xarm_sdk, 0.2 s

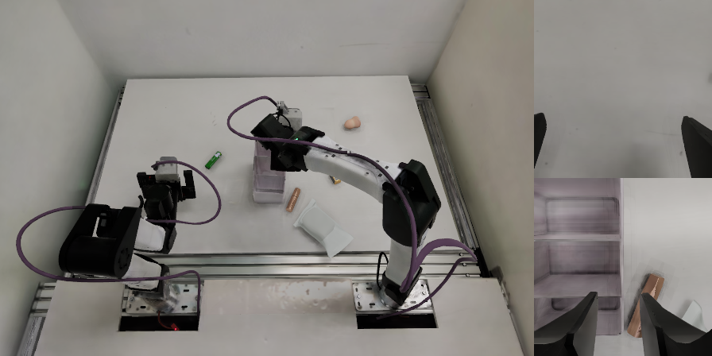R 335 -27 147, 63 -4 -77, -7 -100 -1, 29. L 329 308 79, 97 11 -23, 9 -99 -10, 90. Camera -175 21 939, 50 0 -86, -1 -100 -1
right.set_servo_cartesian([334.9, -27.4, 146.9, -179.5, -39.2, -4.1])
right.set_gripper_position(267)
left.set_servo_cartesian([329.1, 308.3, 79.1, -156.6, -75.8, -17.5])
left.set_gripper_position(845)

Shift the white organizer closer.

right.set_servo_cartesian([334.6, -29.3, 145.1, -180.3, -39.1, -3.9])
right.set_gripper_position(262)
left.set_servo_cartesian([329.2, 308.3, 79.2, -156.5, -75.8, -17.5])
